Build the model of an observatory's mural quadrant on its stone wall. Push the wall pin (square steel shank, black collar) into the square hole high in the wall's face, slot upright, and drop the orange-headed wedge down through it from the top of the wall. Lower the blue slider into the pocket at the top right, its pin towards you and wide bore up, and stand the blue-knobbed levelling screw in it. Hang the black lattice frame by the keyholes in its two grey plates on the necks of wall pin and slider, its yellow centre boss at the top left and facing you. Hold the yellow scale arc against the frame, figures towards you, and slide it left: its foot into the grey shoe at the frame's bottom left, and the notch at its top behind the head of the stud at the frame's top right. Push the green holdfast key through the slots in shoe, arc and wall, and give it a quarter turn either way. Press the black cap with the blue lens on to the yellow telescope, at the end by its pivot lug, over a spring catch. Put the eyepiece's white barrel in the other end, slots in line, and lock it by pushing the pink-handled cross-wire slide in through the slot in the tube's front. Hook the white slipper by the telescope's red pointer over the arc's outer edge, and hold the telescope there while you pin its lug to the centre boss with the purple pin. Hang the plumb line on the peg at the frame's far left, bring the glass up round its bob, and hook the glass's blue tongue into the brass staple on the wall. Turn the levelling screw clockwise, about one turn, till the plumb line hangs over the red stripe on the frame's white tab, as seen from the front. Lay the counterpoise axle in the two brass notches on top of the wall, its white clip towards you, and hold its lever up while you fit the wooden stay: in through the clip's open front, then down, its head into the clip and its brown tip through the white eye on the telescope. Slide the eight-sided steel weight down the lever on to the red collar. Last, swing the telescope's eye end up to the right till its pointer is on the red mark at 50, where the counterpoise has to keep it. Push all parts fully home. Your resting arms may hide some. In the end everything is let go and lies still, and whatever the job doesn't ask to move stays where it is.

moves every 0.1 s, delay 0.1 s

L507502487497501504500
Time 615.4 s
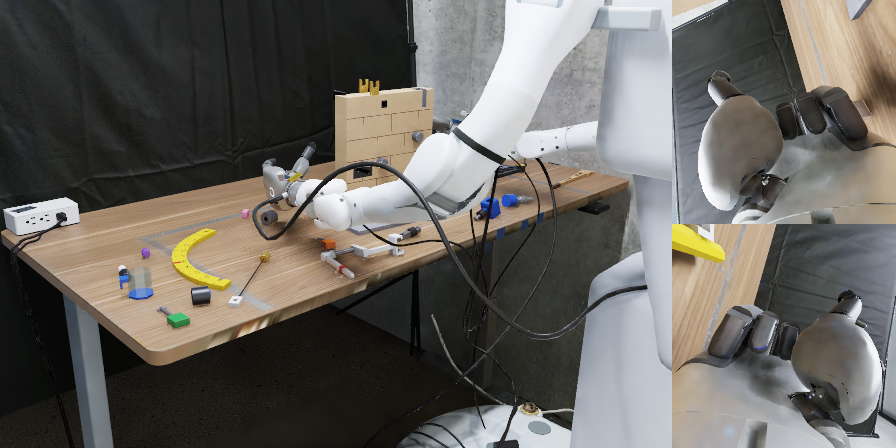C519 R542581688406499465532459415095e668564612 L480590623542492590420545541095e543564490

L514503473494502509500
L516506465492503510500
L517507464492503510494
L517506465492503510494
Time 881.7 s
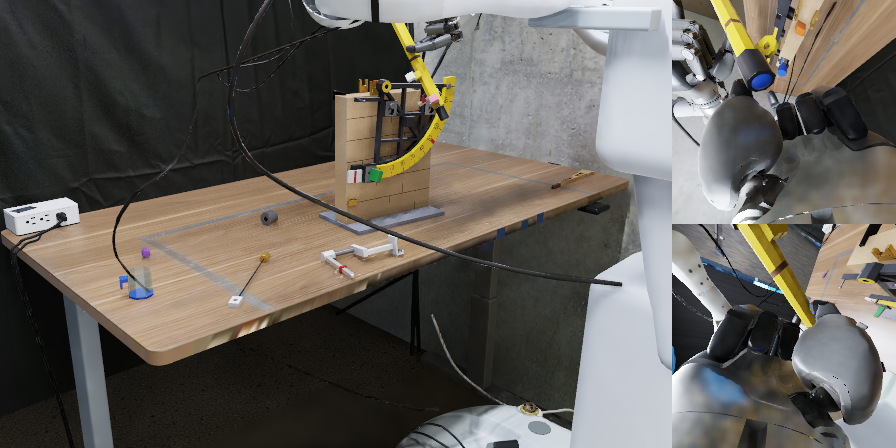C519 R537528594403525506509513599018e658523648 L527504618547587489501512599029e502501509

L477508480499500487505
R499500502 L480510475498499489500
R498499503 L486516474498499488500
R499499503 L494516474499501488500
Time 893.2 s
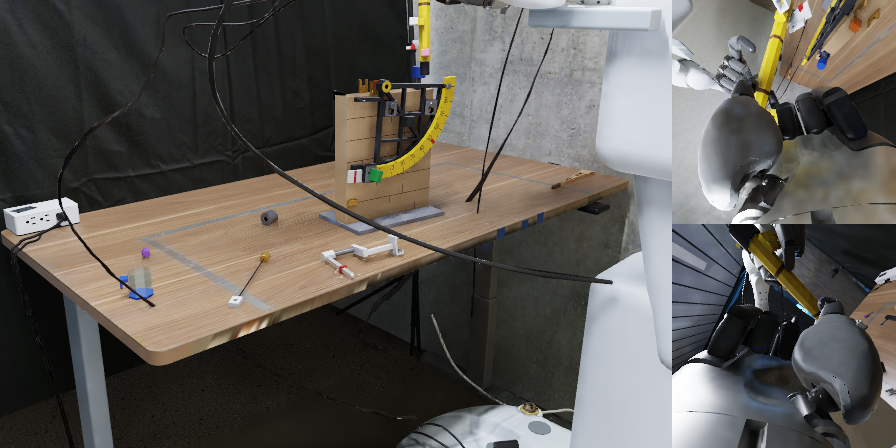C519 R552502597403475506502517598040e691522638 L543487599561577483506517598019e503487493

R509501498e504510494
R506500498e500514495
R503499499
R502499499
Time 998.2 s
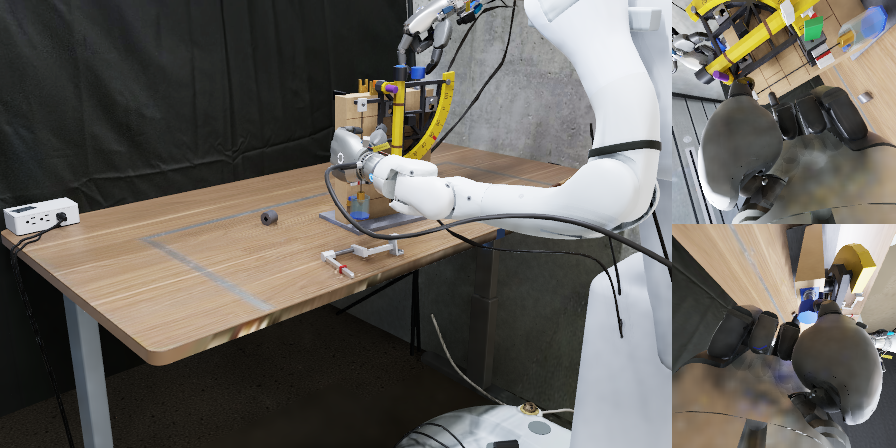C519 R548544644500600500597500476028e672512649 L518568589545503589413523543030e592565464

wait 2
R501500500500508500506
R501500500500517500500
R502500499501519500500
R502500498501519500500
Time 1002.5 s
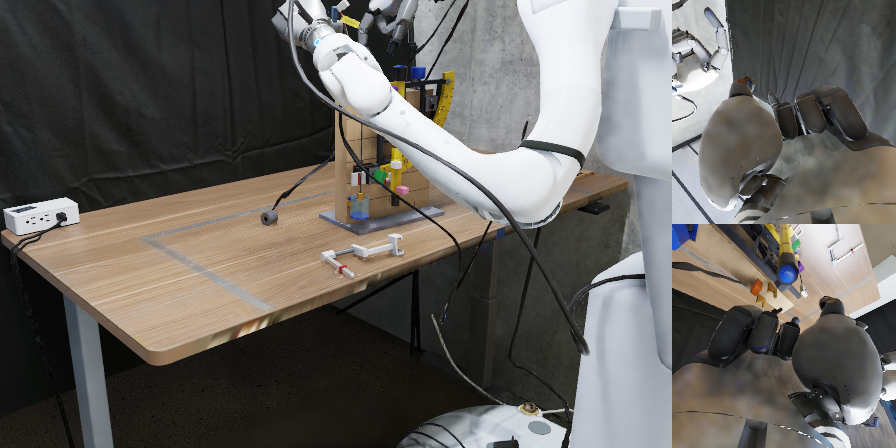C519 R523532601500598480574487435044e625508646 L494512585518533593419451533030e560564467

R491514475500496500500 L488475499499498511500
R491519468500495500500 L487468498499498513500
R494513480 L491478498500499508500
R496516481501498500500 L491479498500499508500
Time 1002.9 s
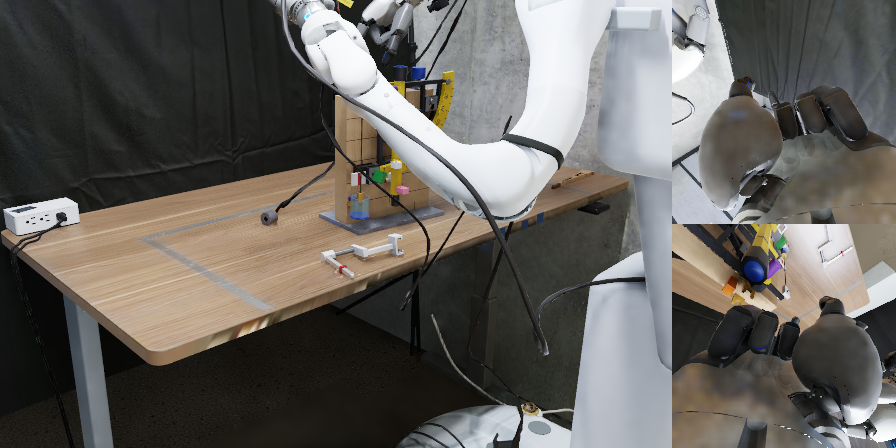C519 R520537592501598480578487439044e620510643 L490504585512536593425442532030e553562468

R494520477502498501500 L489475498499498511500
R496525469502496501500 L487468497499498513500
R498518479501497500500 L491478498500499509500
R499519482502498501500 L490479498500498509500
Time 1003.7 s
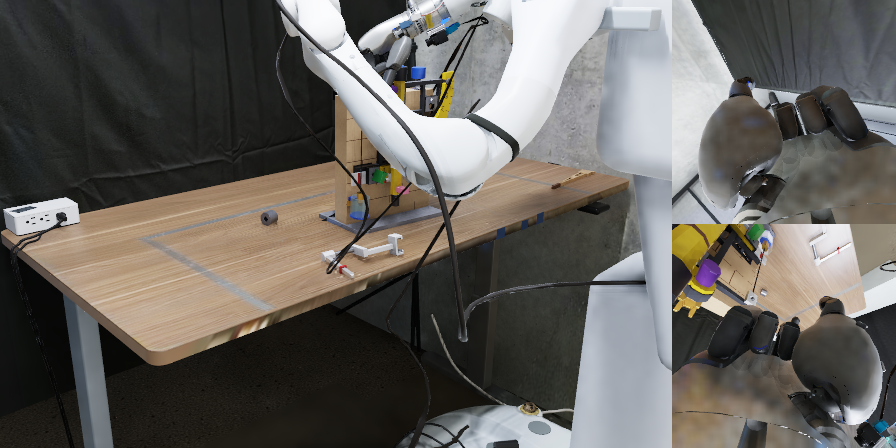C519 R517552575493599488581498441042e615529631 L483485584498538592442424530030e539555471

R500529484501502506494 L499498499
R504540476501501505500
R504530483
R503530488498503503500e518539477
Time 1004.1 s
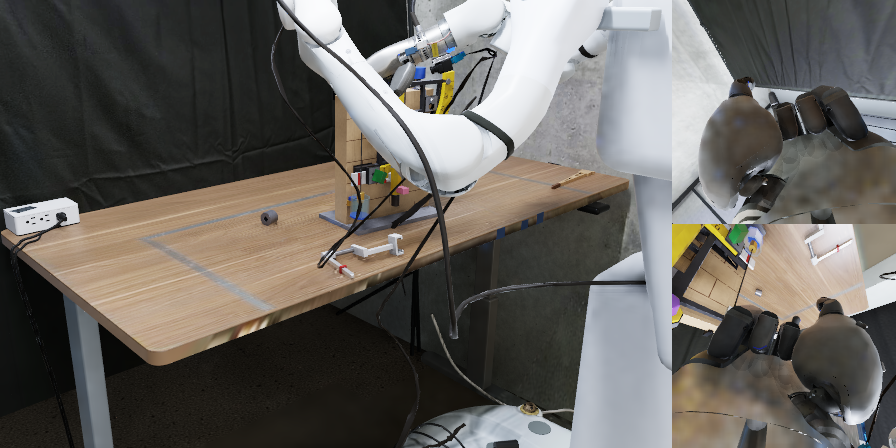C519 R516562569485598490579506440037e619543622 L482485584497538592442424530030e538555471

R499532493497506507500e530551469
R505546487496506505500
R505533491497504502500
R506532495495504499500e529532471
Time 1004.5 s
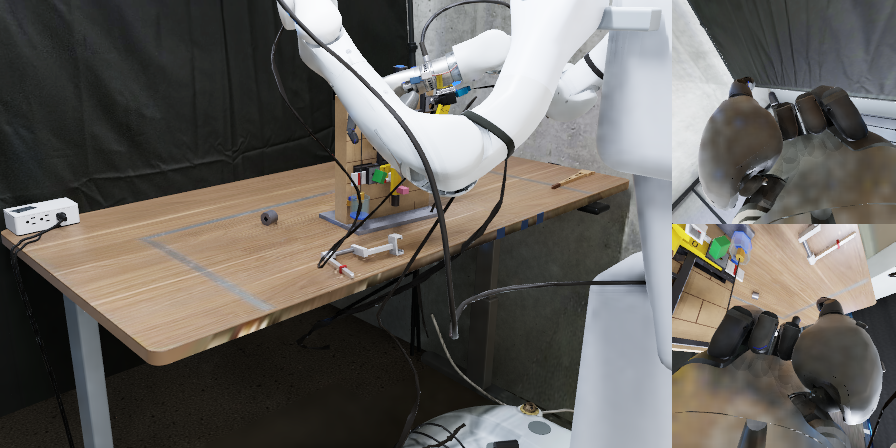C519 R517573566478597488575509435037e627556613 L482485584497538592442424530030e538555471

R503533499494505500500e536535464
R506544498492507499500
R506532498494505499500
R506531500494505497495
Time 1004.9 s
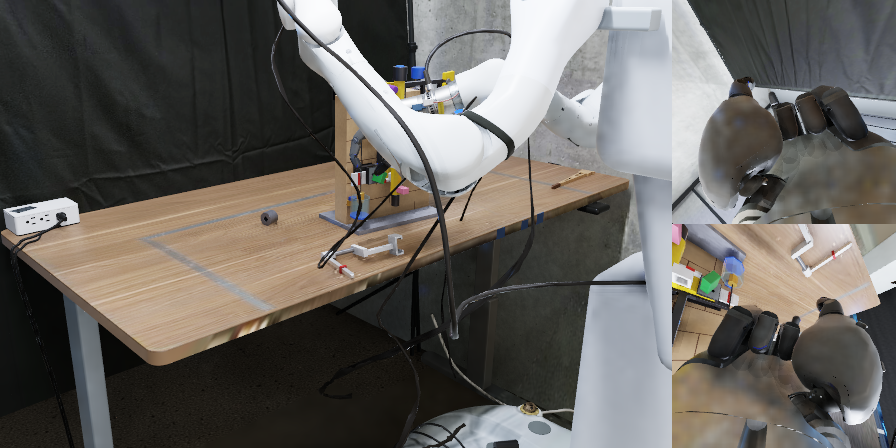C519 R518585565476595482571505429037e638566602 L482485584497538592442424530030e538555471

R504533502493506496495e521515470
R505538500492506495500e522515467
R505528499494504496500
R505523501495503496500
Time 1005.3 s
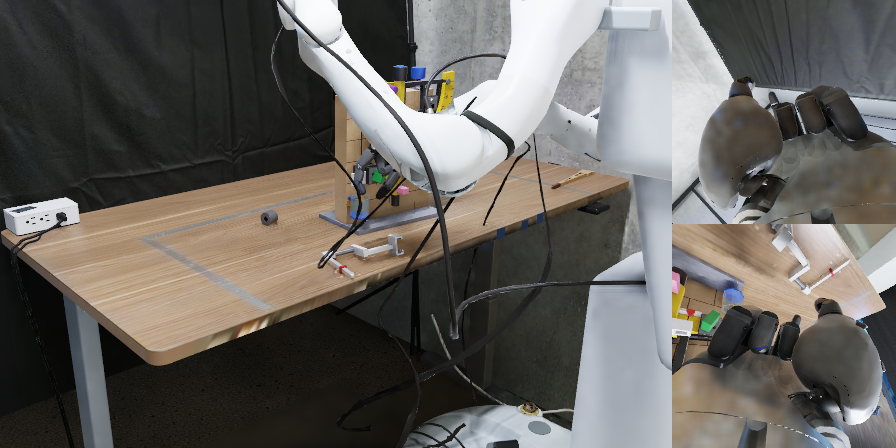C519 R519597565479595475566495425031e644571593 L482485584497538592442424530030e538555471

R503519502496503497500
R503519502496503497500e509505483
R502516500497502498500e509505483
R503515500497502497500
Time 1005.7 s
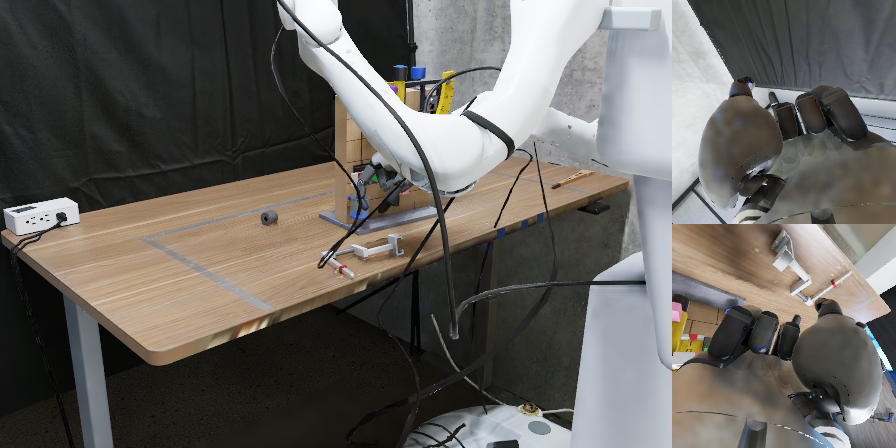C519 R520603565482594471563489424031e647572588 L482485584497538592442424530030e538555471

R503513500497502498500
R502509501498502499500
R502509501498501498500
R501508501
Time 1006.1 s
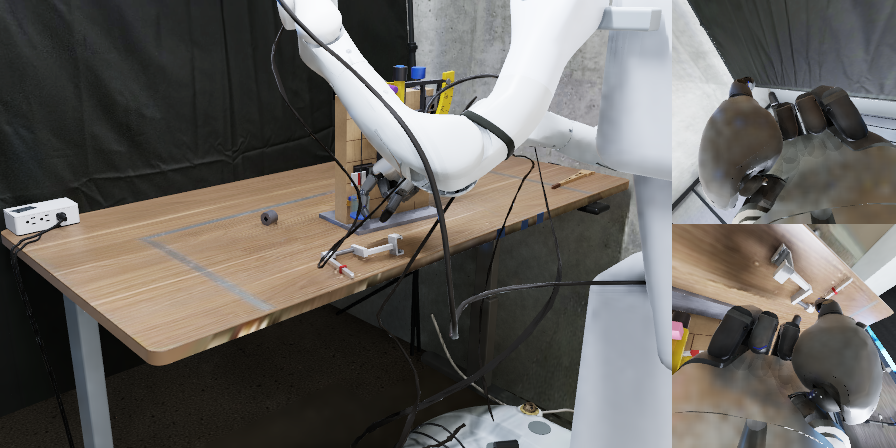C519 R520607564483593468562485423031e648573586 L482485584497538592442424530030e538555471

R501508502498501499500
R501506501e503502492
R501503501e502501493
R501502500
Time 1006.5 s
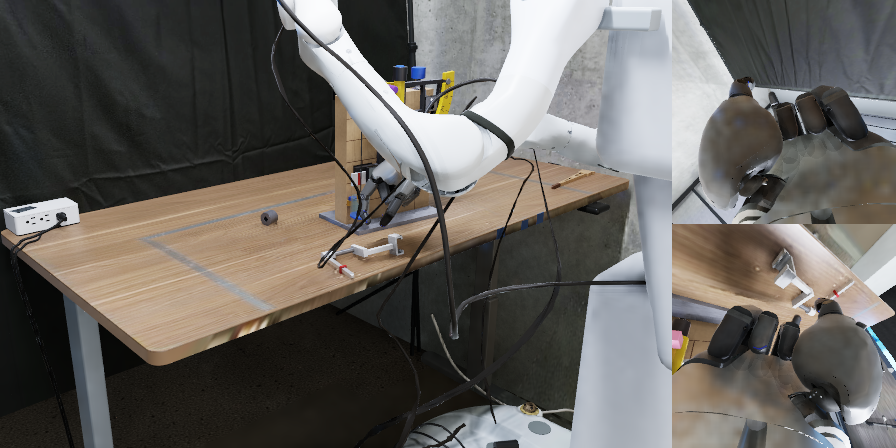C519 R520608565483593467561484423031e649573585 L482485584497538592442424530030e538555471

R502503500
R501502500
R501502500
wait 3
R498512497501500500500
R497521495502500501500
R498521495
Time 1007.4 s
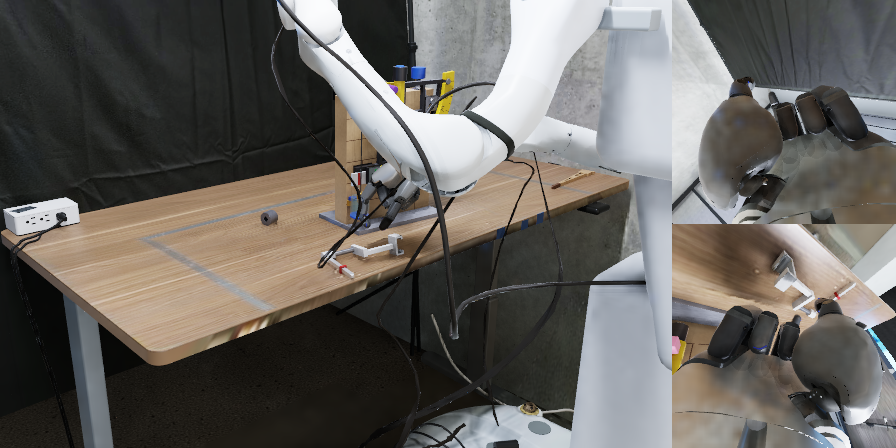C519 R520614564483593468562485423031e649573582 L482485584497538592442424530030e538555471

R499517497501501500500
R497513499
R498509498
R499508499
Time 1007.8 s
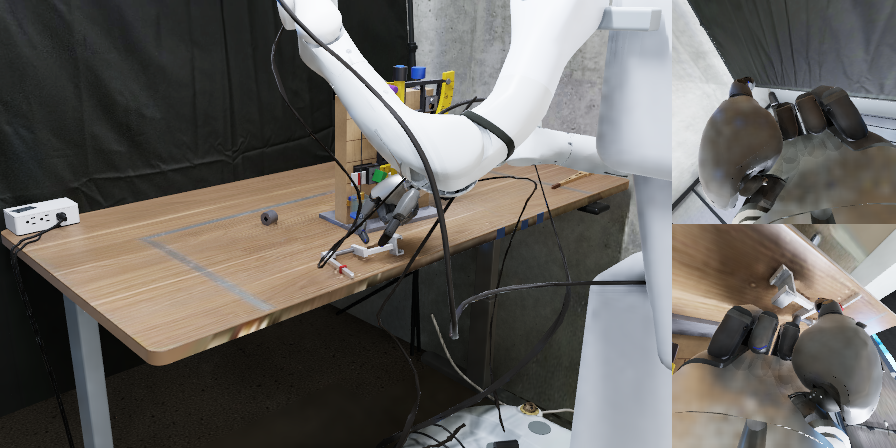C519 R520619563484594469561485422031e650574580 L482485584497538592442424530030e538555471

R498507500501500501500
R498507500
R498506500
R498504500
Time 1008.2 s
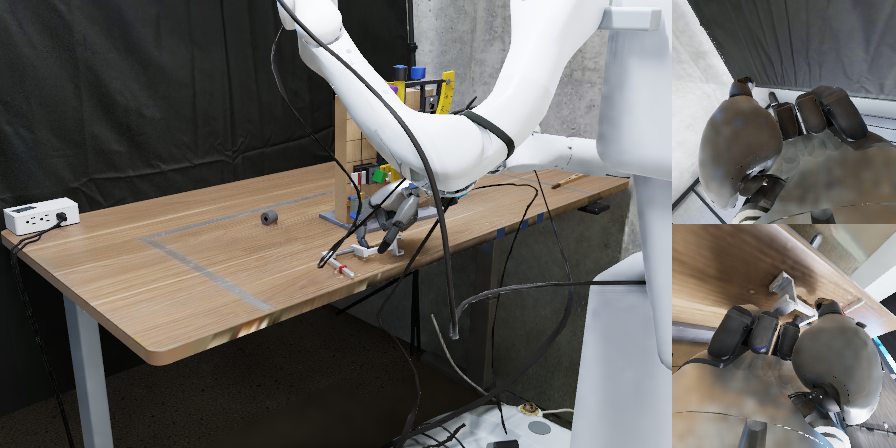C519 R519622562483594470561486422031e650574579 L482485584497538592442424530030e538555471

hold
hold
R497499499500500501480
R495500498500500501480
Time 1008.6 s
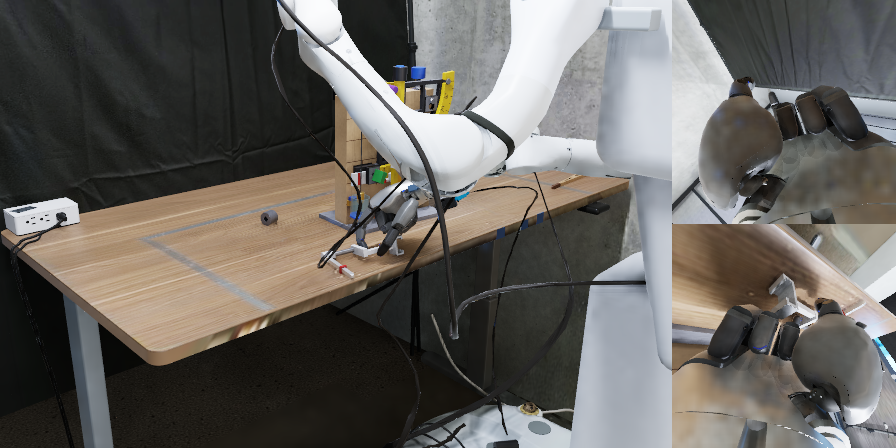C519 R519622562483594470561486422017e650574579 L482485584497538592442424530030e538555471

R496500499500500500486
R499500500500500500493
hold
hold
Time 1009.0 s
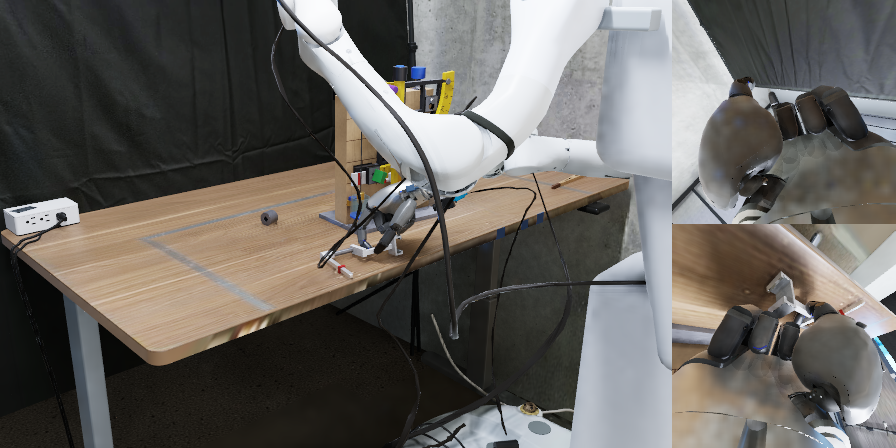C519 R518622562483594469561486422008e649574579 L482485584497538592442424530030e538555471

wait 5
R500490500
R499480500
R497472500
R497471500
R498471499
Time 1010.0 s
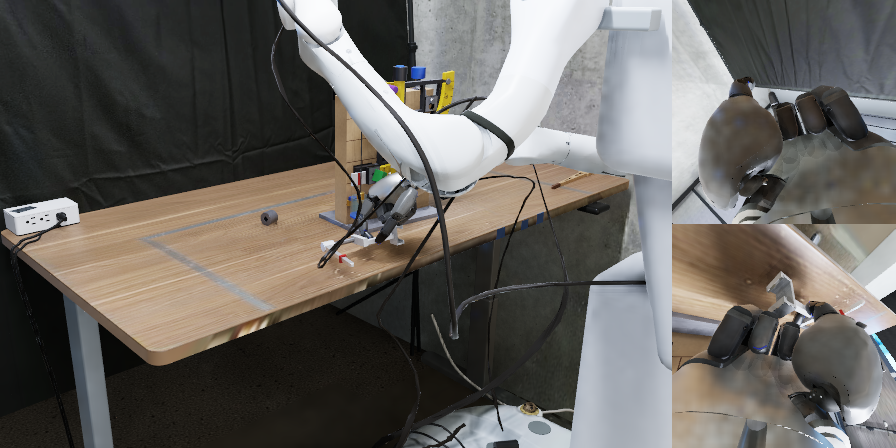C519 R518614562483594469561485422008e648573580 L482485584497538592442424530030e538555471

R498472499
R498482499
R498492499
R499498499
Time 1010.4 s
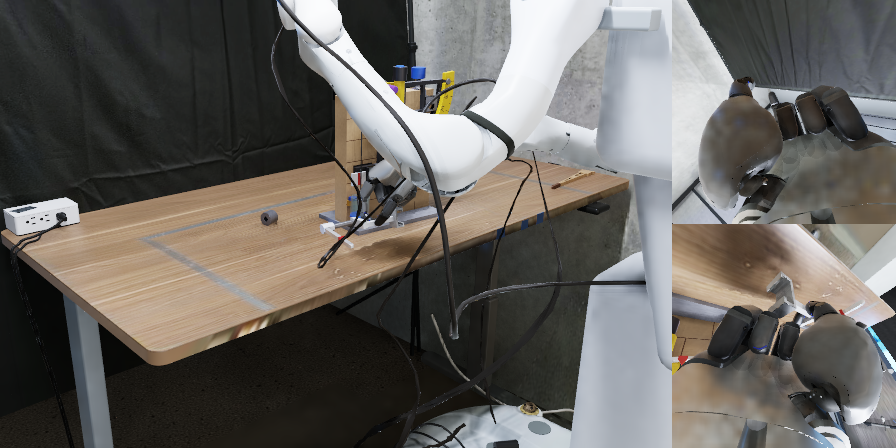C519 R518608562483594470561486422008e646573582 L482485584497538592442424530030e538555471

R499498499
R499498499
R499498499
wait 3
R503485501500498504496
R507471501499496507496
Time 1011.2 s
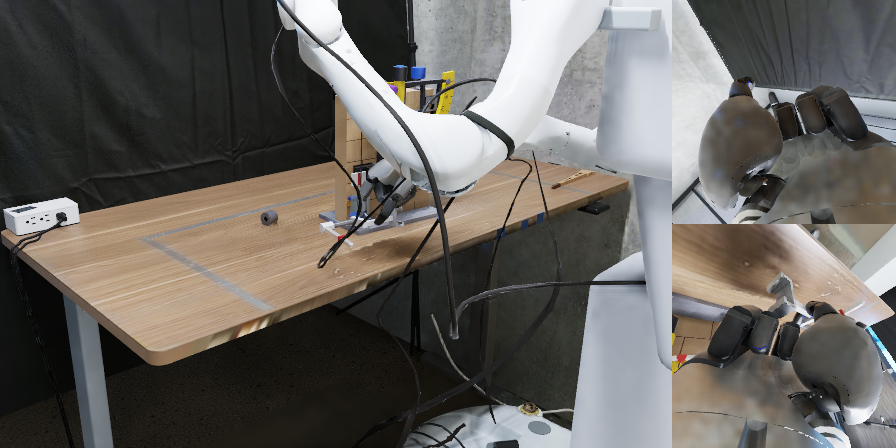C519 R518605561481593469563487423008e648573583 L482485584497538592442424530030e538555471

R510465503499495509496
R508479503499497506496
R508479504499497506496
R509472504498496508496
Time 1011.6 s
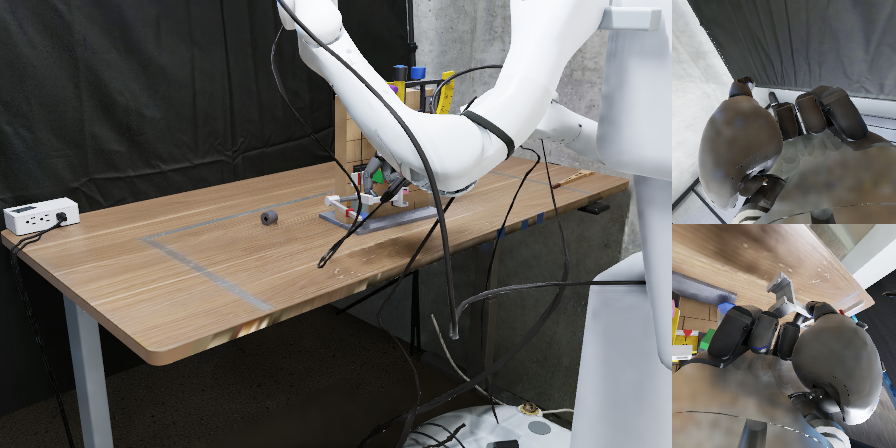C519 R522594561475591466569492428008e654573587 L482485584497538592442424530030e538555471

R509464507498496509496
R506478506499498506496
R507478507498498506496
R511473507496497508496
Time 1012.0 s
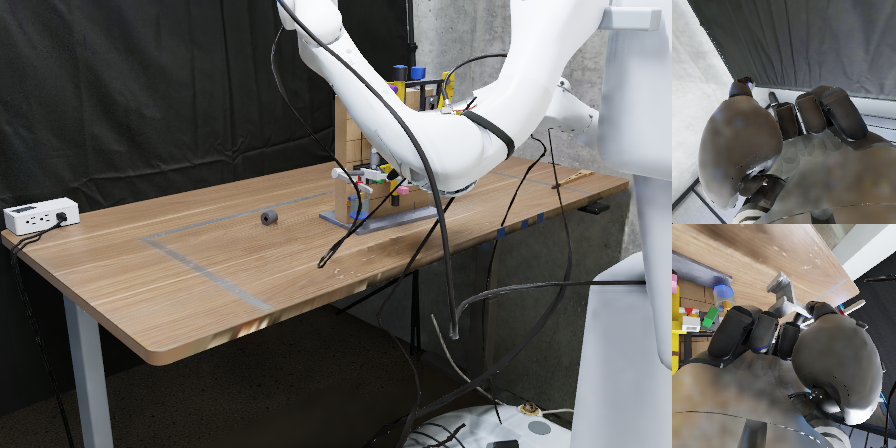C519 R525581562467586461574497432008e661573592 L482485584497538592442424530030e538555471

R511465512496497510496
R508479510498499506496
R507479511497500506496
R509472511494499507496
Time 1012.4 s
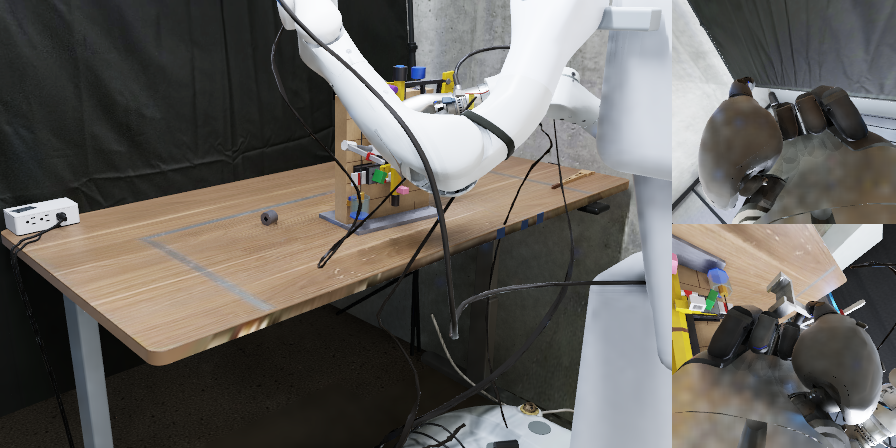C519 R528573564461581456576501435008e668572594 L482485584497538592442424530030e538555471

R511466515493499509496
R507479513496500506496
R504480513496502505496
R504472512493502506496
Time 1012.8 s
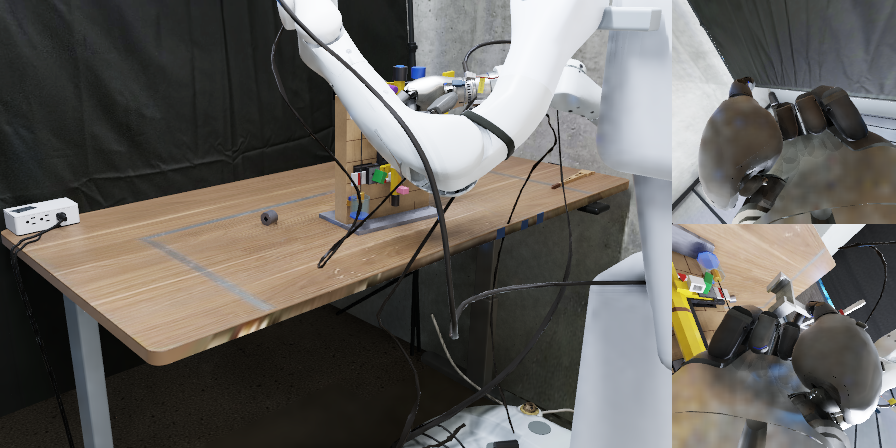C519 R531562568455573449577502436008e673571594 L482485584497538592442424530030e538555471

R504464513492502508496
R502477511495502506496
R498477510495503505496
R495471509493504505496
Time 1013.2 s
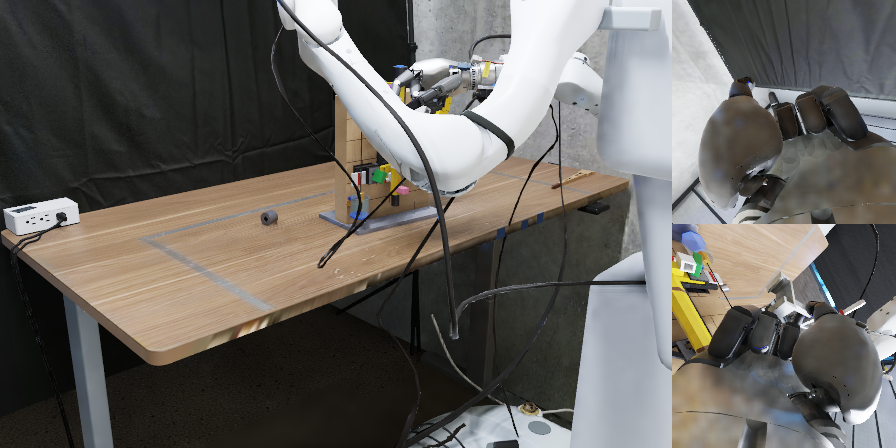C519 R532552571448564443575502434008e674571592 L482485584497538592442424530030e538555471

R493462510492504507496
R496476507495503505496
R494477509496503505496
R490472510494504505496
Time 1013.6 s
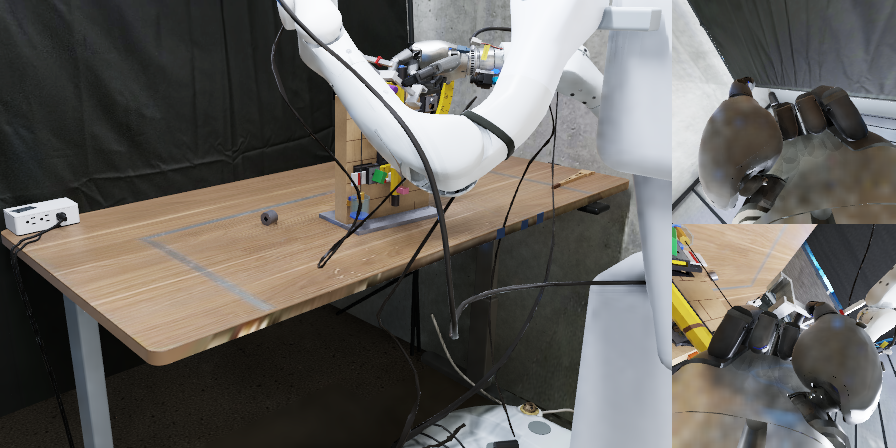C519 R530540574442556440573502431008e670573589 L482485584497538592442424530030e538555471

R487465513494505507496
R492476508496503505496
R492479511495503504496
R488475517493504505496
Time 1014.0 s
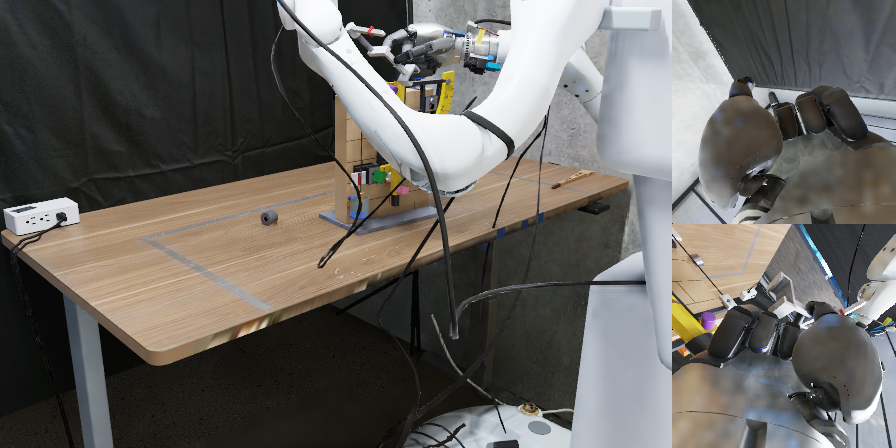C519 R526530577436547439570501428008e664574586 L482485584497538592442424530030e538555471

R486468521493505506496
R491480515495503504496e485500501
R492483518494502504496
R489482525492503505496
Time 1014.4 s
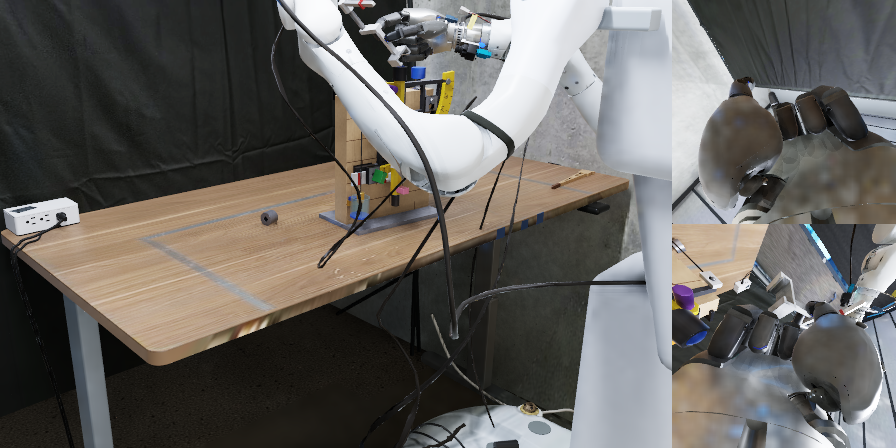C519 R521520584431535437567498426008e656574584 L482485584497538592442424530030e538555471

R487477532491504506496
R492485522494503504496
R494488525494503503496
R493487530491502504496
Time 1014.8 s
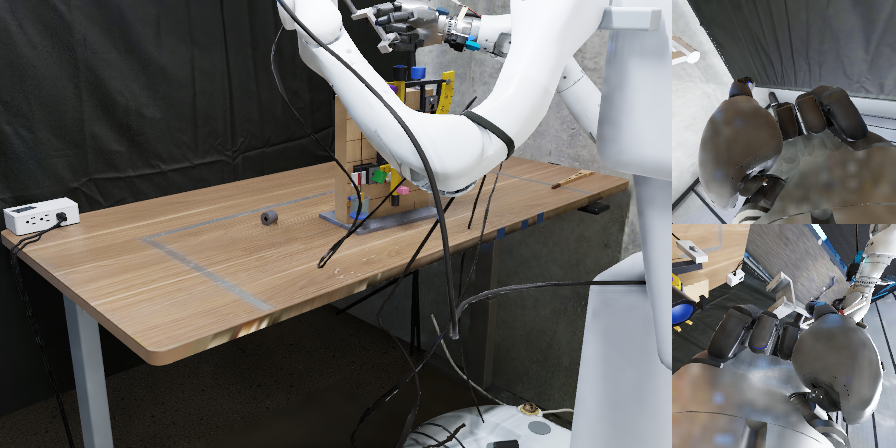C519 R518514591428526436565495424008e651573583 L482485584497538592442424530030e538555471

R491485537490503505496
R494491525494502503496
R495493525493501503496 L505502505503500501500
R494491530490501504496 L511504510507500502500
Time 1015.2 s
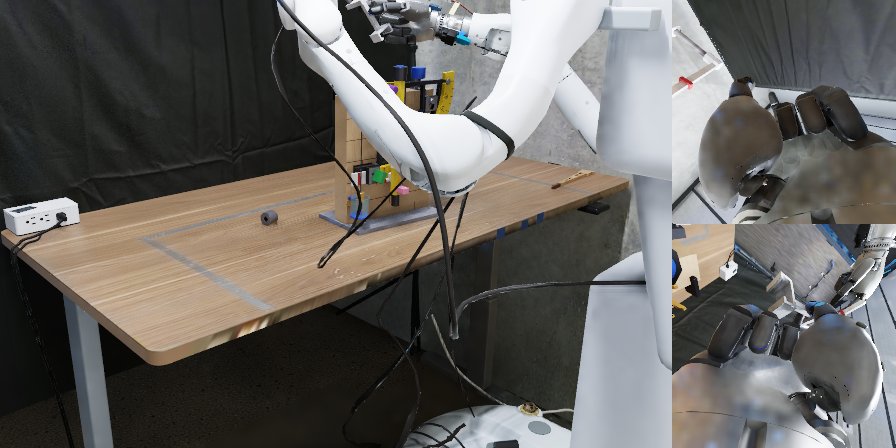C519 R515509603425513435564488424008e644572581 L483485584495535593443422527030e540556472

R493490538489502504496 L516507514508500502500
R496494525493501503496 L511506510505500501500
R499497512 L514506512507501501500
R500500502 L518506516511500503500
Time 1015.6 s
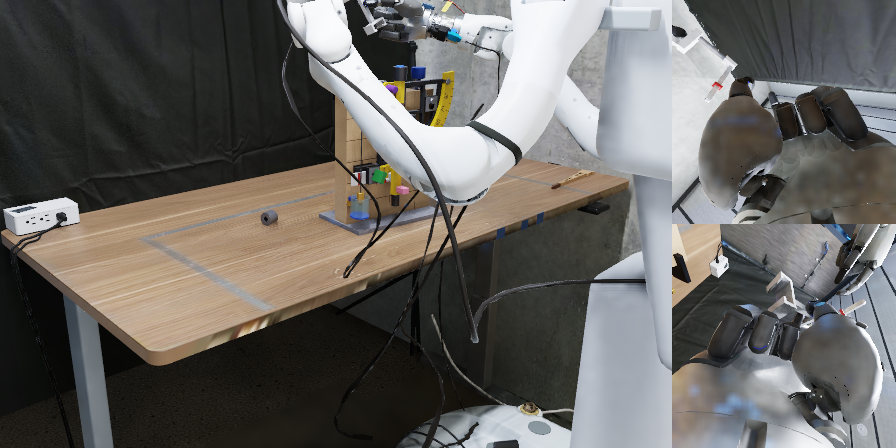C519 R514507611424505435564484425008e641572581 L488486589493525597446417517030e544561476

L515507513507501501500
Re503500506 L514506511506501501500
Re503500506 L513504511508499502500
R499501502 L515507514508500502500
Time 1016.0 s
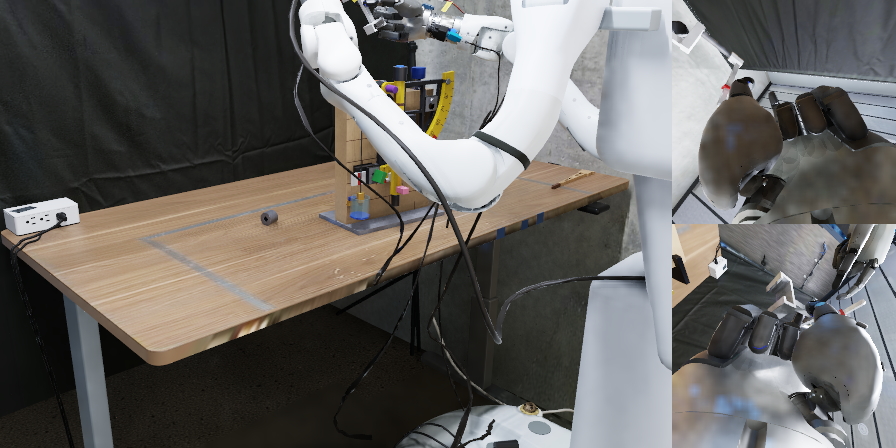C519 R514507611425505434564484425008e641572581 L493488593492515598449414509030e547564480

R499500501 L508505509504501500500
L506503507503501500500
L506501506504500501500
L507503507504500501500
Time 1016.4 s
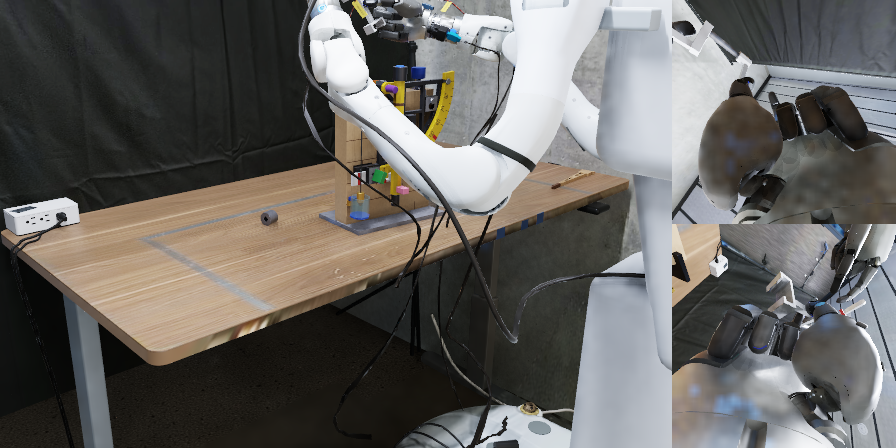C519 R514507612424505435564484425008e641572582 L496490596492509599450413504030e550566483

L506502506504500501500
L506502506504500501500
L506502506503500500500
L506502506503501500500
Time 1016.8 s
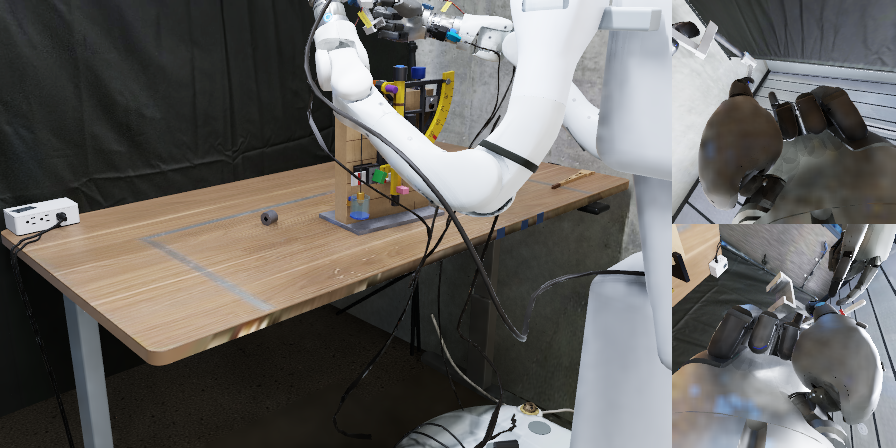C519 R514507612424505435564484425008e641572582 L498491598491505599452412500030e552568485

L504500504
L501500502
hold
hold
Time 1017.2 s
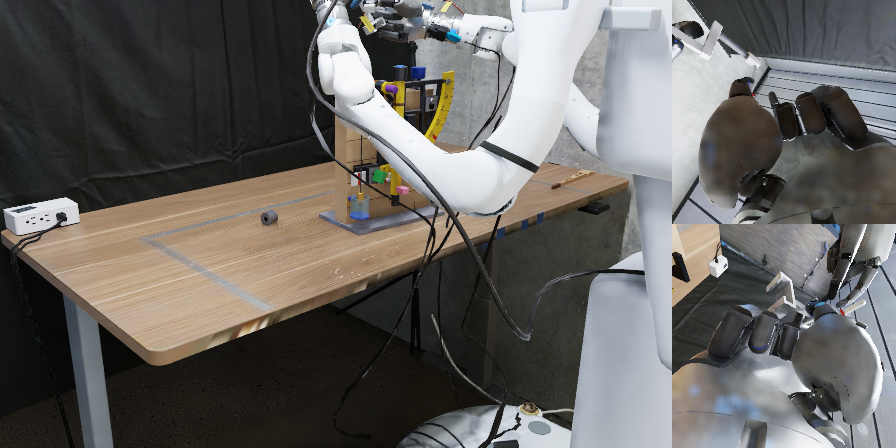C519 R514507612424505435564484425008e641572582 L499491599492503600452412499030e552568487

hold
L504498510
L506497518
L507497516501500501500
L505497513
L503498512
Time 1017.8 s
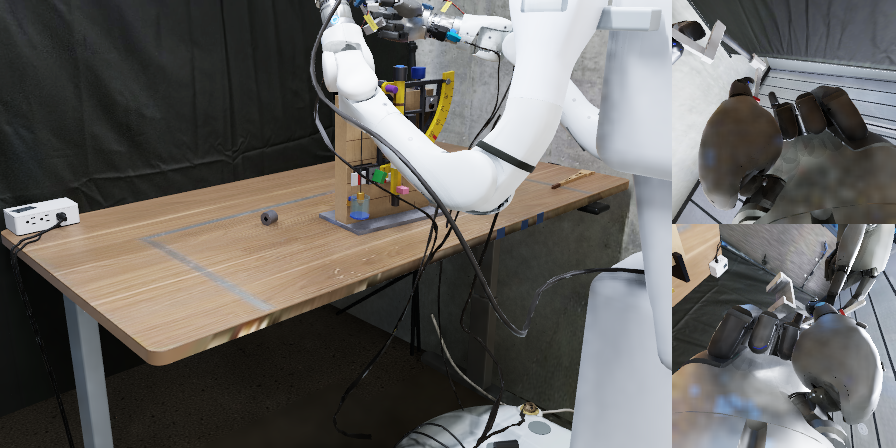C519 R514507612424505435564484425008e641572582 L502490605491502600453412498030e552569491

L503498511
L503498509
L503498508
L502499508
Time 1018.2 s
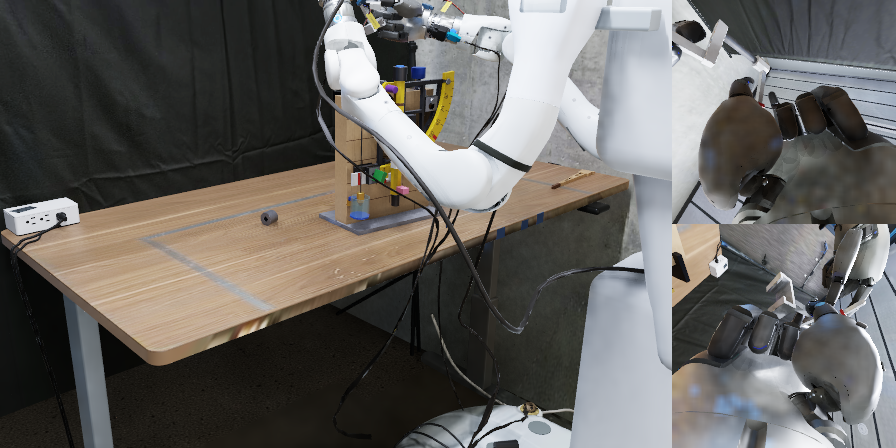C519 R514507612424505435564484425008e641572582 L503489608491502600453412497030e551569493

L502499507
L501500504
hold
L501499502500500500479
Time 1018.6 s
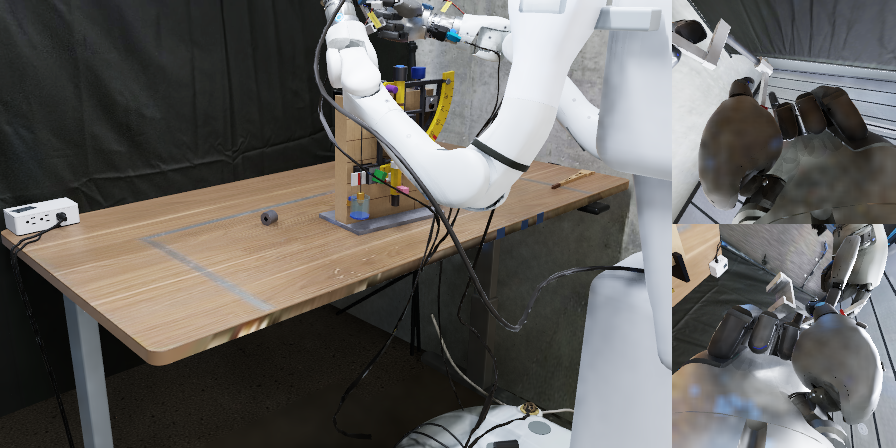C519 R514507612424505435564484425008e642572582 L503489610491502600453412498023e551569495

L503497503500500500479
L503497502500500500487
L504499502499501500494
L503499501
